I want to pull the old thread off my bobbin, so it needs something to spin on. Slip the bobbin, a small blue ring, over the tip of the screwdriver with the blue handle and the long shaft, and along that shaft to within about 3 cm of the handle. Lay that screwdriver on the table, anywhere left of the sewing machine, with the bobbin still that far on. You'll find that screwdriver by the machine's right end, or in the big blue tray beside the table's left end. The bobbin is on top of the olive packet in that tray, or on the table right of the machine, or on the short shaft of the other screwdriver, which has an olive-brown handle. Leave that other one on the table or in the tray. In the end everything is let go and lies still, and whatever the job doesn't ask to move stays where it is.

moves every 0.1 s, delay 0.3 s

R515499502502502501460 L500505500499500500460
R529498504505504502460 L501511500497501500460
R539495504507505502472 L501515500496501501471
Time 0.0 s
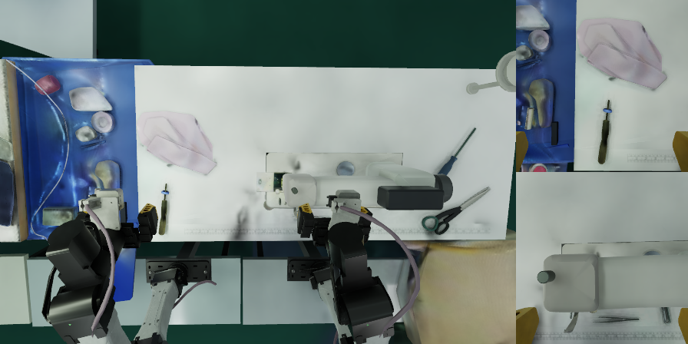C597 R550677209501588547600499500094 L438679208500589545600500500094

R540490501509503503489 L501514501496501501489
R539488500509502503495 L500514502496501501495
R537489501508502502500 L500515502496501501500
R536490501507502502500 L500516502496502502500
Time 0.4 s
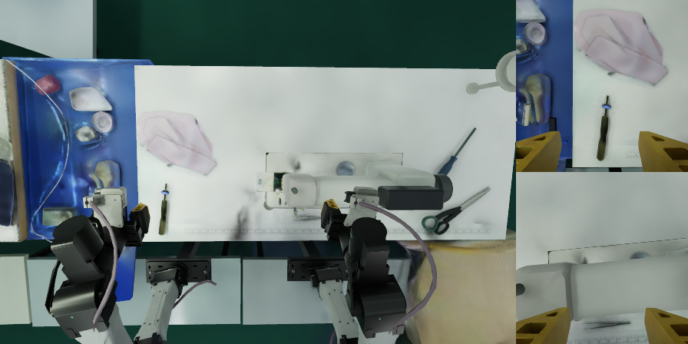C597 R561679211504587549600500492047 L439683208501591541600499499047

R536490501506502502500 L500516502496502502500
R537490501505502502500 L500515502496502502500
R536489502505502501500 L500515502496501501500
R537488504506502501500 L500515501496501501500
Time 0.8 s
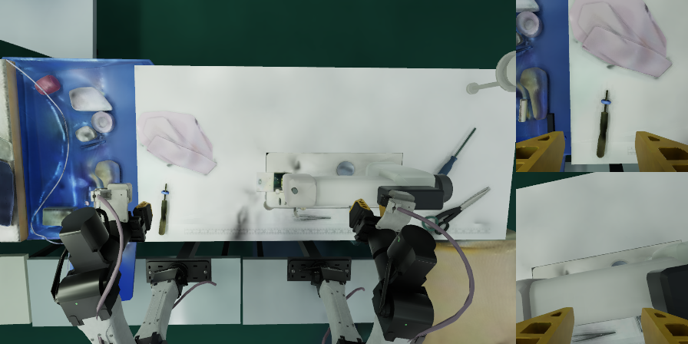C597 R576677211506584554599504483045 L439689208501593536600499498045

R538486504506502500500 L500515501496501501500
R539485504507502500500 L500516502496502502500
R539486504506502499500 L500516502496502502500
R539488503506502499500 L500516501495502501500
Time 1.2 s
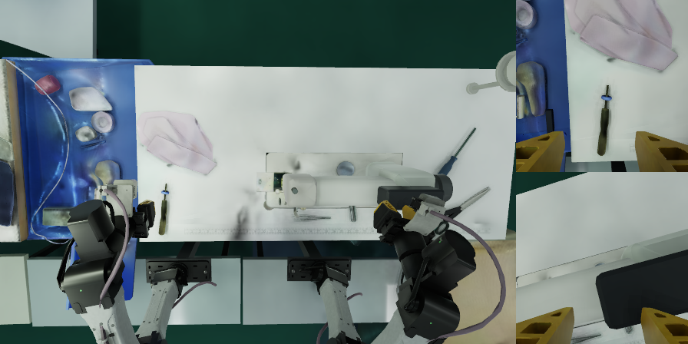C597 R590677209508584553597506475045 L439694207501595531600500497045

R540489503506501499500 L500516501495501501500
R540490502507501499500 L500516502496501501500
R540491502507501499500 L500516501496501501500
R540493502507500498500 L500515501496501501500
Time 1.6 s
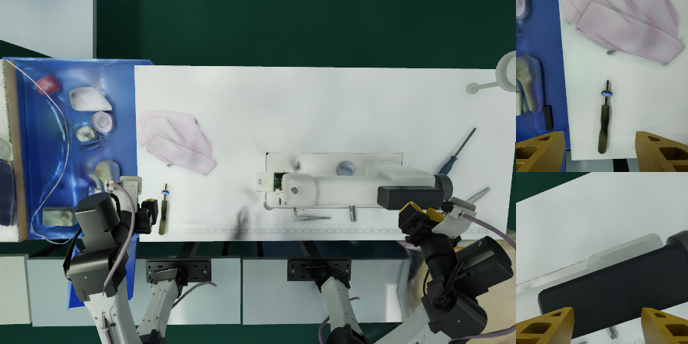C597 R604677208511584554595508468045 L439699207501597526600500495045

R541494502507500498500 L500516501496502501500
R541496502507500498500 L501516501495502501500
R541496502508500498500 L501516501495502501500
R540498502508500498500 L501516501495501501500
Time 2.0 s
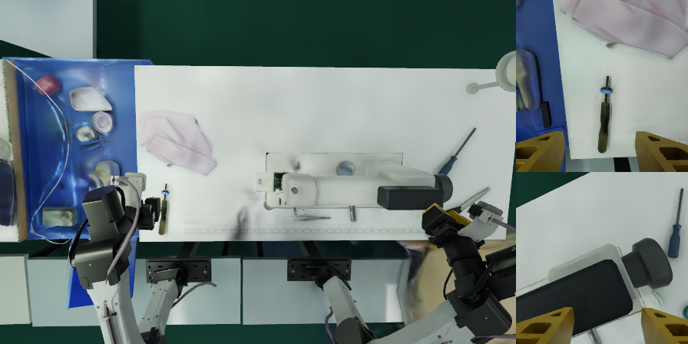C597 R619679207512582555593511464045 L440705207501598520600500494045

R540499501507500498500 L500516501495501501500
R540501501507500498500 L500516501494501501500
R540502502507500498500 L500517501494501501500
R540504502507501498500 L501517501494501501500
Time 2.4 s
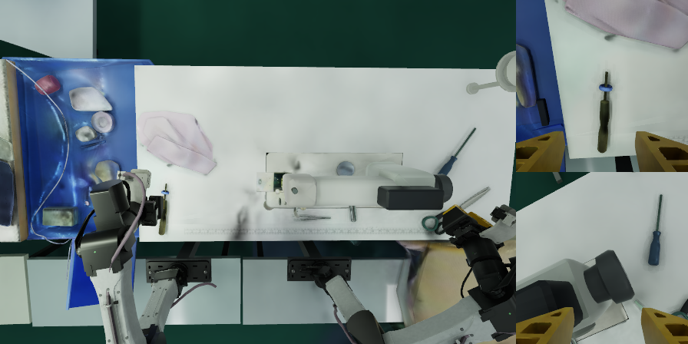C597 R633683205514581558591513460045 L440710206501599514600500493045

R539506502507501498500 L501516500494502501500
R537510502506501498500 L501516501494502501500
R536512502506501499500 L500516501493501501500
R533517504505502500500 L501517501493501501500
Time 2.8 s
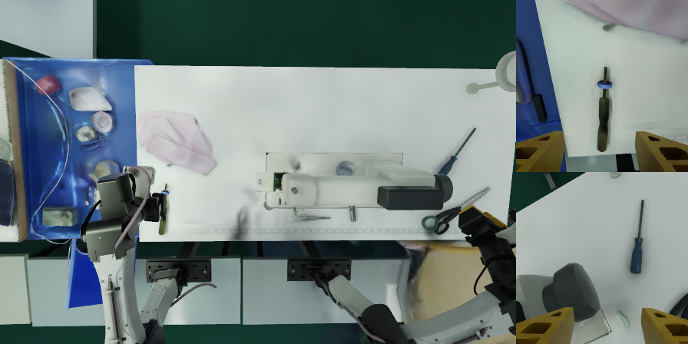C597 R646688204515579560589515458045 L441715206501600507600500491045

R530521504505503500500 L501517501493501501500
R523527505504503501500 L501517500493502501500
R515536505502504503500 L500517500493501501500
R509543506501505506500 L500517500493501501500
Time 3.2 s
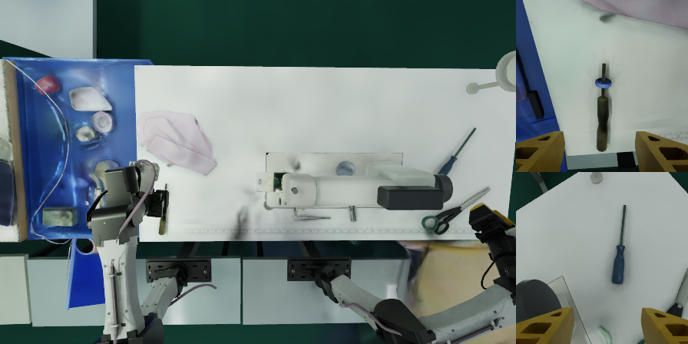C597 R657696204518576562588516455045 L441720206500600499599499490045

R505545506500506507500 L501517500494501501500
R500545507499507506500 L501517500495501501500
R498544508498507505500 L501517500495501501500
R496531507498505505500 L500511500497501501500
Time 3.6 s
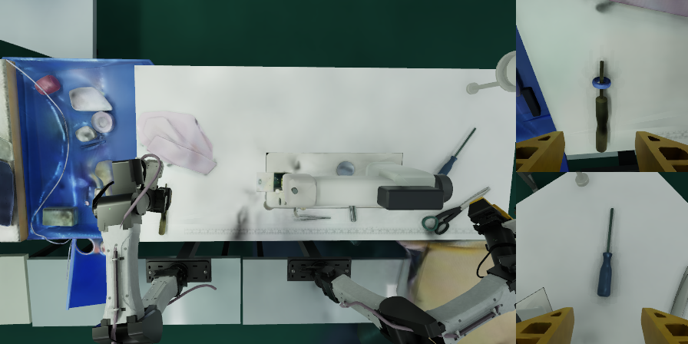C597 R663707205520575563587516453044 L442726205500600490599499489045

R495528507498504504500 L500511500497501501500
R497526507498504503500 L499510501
R496528507498504503500 L499511501
R497521506498503503500 L500508500
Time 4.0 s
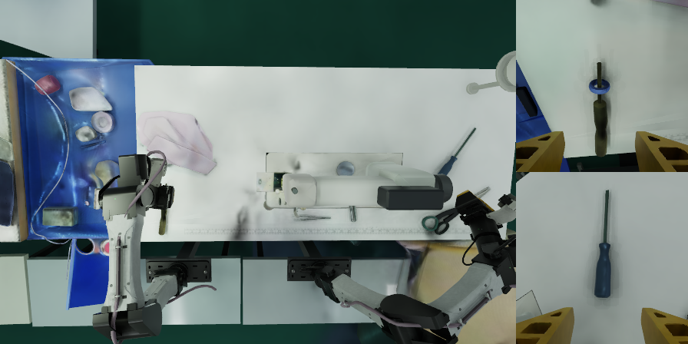C597 R662719207520577561584519449044 L442730205500599485599499487045

R498518505498503503500 L500507500
R500515505499503501500 L500507500499500501500
R499516506 L500507500
R498517505499502502500 L499506501
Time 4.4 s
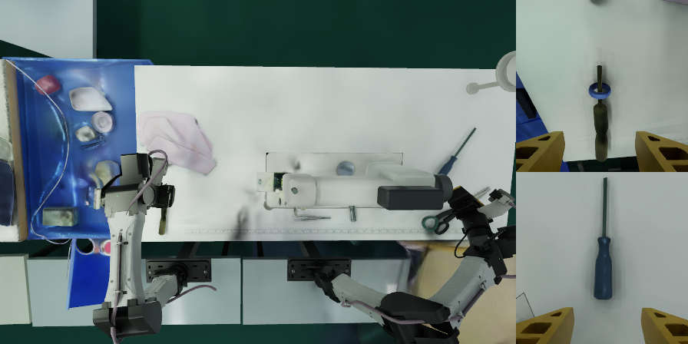C597 R661726208520578559582520446044 L442733205499599484599499487045

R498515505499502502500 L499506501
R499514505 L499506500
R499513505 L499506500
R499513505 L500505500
